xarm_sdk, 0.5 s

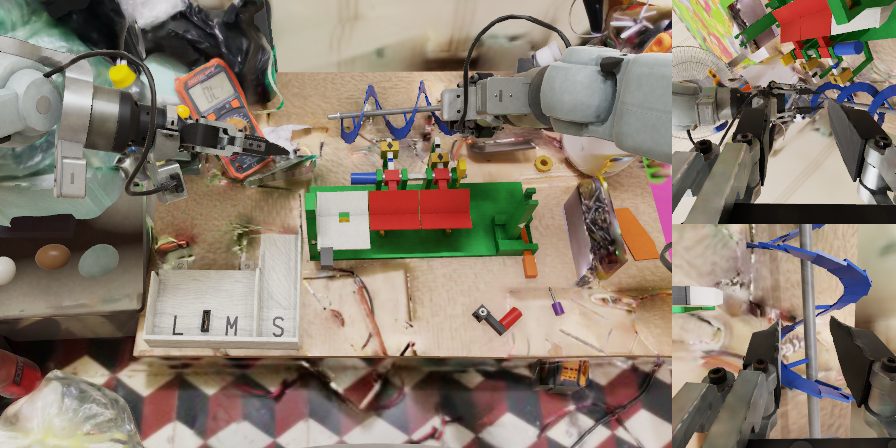R 676 -117 86, 50 38 -78, 83 4 55, 30. L 504 130 231, 12 -87 -49, 50 48 -72, 35. Camera 103 46 844, 44 1 -90, 1 -100 -1
right.set_servo_cartesian([676.2, -117.4, 86.1, 144.8, -17.4, 104.6])
right.set_gripper_position(273)
left.set_servo_cartesian([504.0, 129.7, 231.2, -123.8, 29.3, 169.9])
left.set_gripper_position(325)

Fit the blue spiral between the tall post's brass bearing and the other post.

right.set_servo_cartesian([687.7, -112.2, 78.0, 144.7, -16.3, 106.9])
right.set_gripper_position(282)
left.set_servo_cartesian([504.0, 129.5, 231.5, -123.7, 29.3, 169.9])
left.set_gripper_position(331)
